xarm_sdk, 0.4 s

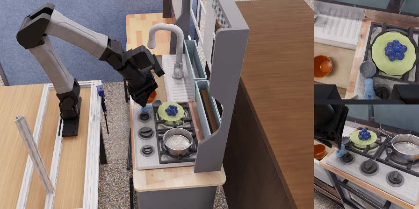R 269 2 45, 49 11 -87, 19 -98 -1, 29. Camera 250 -908 899, 6 72 -69, 100 -9 -1
arm.set_servo_cartesian([268.6, 1.5, 44.5, -179.2, -30.0, 10.8])
arm.set_gripper_position(330)

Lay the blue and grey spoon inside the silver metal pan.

arm.set_servo_cartesian([290.2, 0.3, 19.9, -180.0, -34.2, 9.3])
arm.set_gripper_position(333)
